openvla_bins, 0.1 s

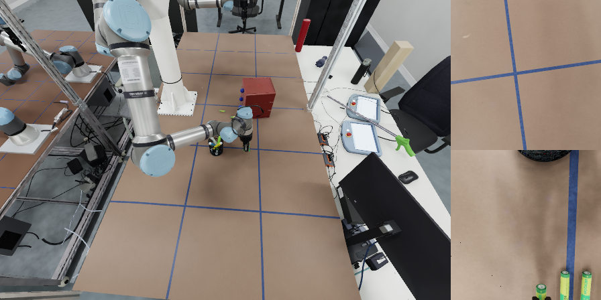R 130 -4 1183, 12 58 80, 8 -81 58, 9. L 169 -1113 1668, 13 56 82, -23 82 -53, 88. Camera 1009, 0 -58 -82

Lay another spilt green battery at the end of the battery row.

128 128 128 128 128 128 0 128 128 128 128 128 128 255
